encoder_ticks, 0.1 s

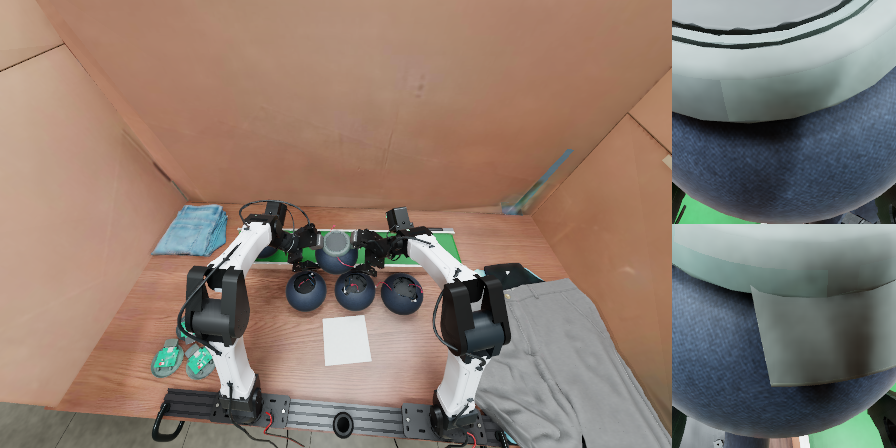R joints 15 112 86 -38 -45 -65, 405 -18 159, 14 76 -64, 99 -5 15, 94. L joints -2 111 89 -54 46 82, 404 106 165, 14 -73 -67, -99 -5 -15, 94. Camera -46 13 850, 64 5 -76, 6 -100 -1
2217,3320,3028,1620,1538,1313,94,2025,3308,3061,1439,2571,2976,94

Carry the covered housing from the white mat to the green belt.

2232,3417,3189,1579,1431,1290,94,2017,3400,3200,1402,2669,2997,94
